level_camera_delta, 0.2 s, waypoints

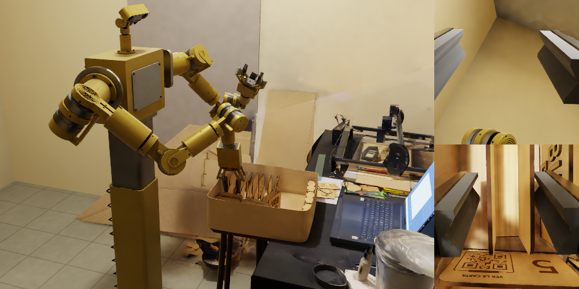R 60 824 1749, 8 94 33, 97 0 -24, 38. L 138 379 1856, 5 -55 -83, -88 -41 23, 55. Camera 903, 0 34 94, 100 0 0

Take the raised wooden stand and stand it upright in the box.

R500498501500500500501 L500500500500500500501
